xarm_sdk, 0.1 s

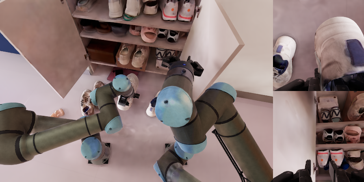R 245 -169 685, 87 -32 -37, 35 94 0, 35. L 313 48 281, 33 -9 -94, 33 94 3, 18. Camera -139 7 1063, 53 0 -85, 1 -100 0
right.set_servo_cartesian([245.3, -168.8, 684.9, -179.8, 68.0, 160.0])
right.set_gripper_position(338)
left.set_servo_cartesian([312.8, 48.2, 281.2, 178.4, 20.1, 160.3])
left.set_gripper_position(174)

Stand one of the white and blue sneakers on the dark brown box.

right.set_servo_cartesian([245.3, -168.8, 684.9, -179.8, 67.9, 159.9])
right.set_gripper_position(332)
left.set_servo_cartesian([315.5, 90.5, 327.5, 179.2, 20.1, 160.1])
left.set_gripper_position(3)
